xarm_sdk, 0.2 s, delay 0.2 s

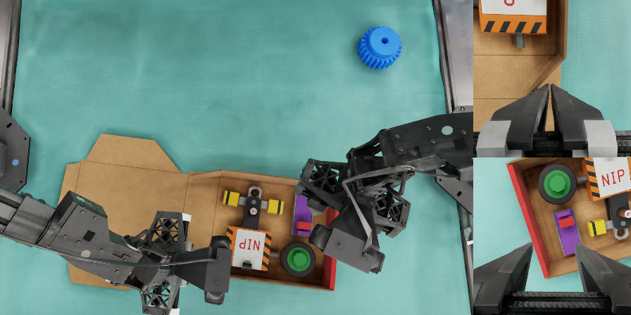R -112 -149 137, -28 14 -95, 42 91 1, 43. L -180 79 52, -4 -31 -95, -99 11 1, 0. Camera -160 13 786, 22 -2 -98, -1 -100 2
right.set_servo_cartesian([-111.6, -148.8, 137.2, 179.2, -18.3, 155.5])
right.set_gripper_position(554)
left.set_servo_cartesian([-180.1, 79.4, 51.6, 179.5, -18.1, -96.2])
left.set_gripper_position(0)

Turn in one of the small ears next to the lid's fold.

right.set_servo_cartesian([-120.9, -154.9, 157.4, 179.4, -22.2, 138.4])
right.set_gripper_position(557)
left.set_servo_cartesian([-148.7, 54.1, 62.7, 179.3, -18.3, -95.5])
